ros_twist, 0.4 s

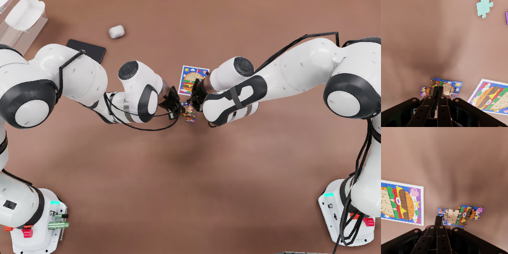R 383 -3 31, 10 42 -90, -100 2 -10, 0. L 348 30 30, 1 -42 -91, 100 3 -1, 0. Camera -187 17 1302, 34 -1 -94, -3 -100 0

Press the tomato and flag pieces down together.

right_twist: {linear: {x: -0.004, y: -0.003, z: -0.016}, angular: {x: 0.00, y: 0.00, z: 0.00}}
right_gripper: {position: 0.000}
left_twist: {linear: {x: -0.003, y: 0.004, z: -0.015}, angular: {x: 0.00, y: 0.00, z: 0.00}}
left_gripper: {position: 0.000}
